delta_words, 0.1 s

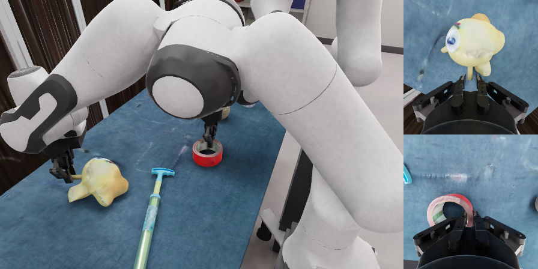R 33 626 766, 1 100 0, 30 -1 96, 13. L -395 585 565, 0 100 0, 14 0 -99, 27. Camera 662, 0 61 79, 100 0 0

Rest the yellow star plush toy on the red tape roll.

R right 1 up 3 tipaway 0 close 9 L close 1
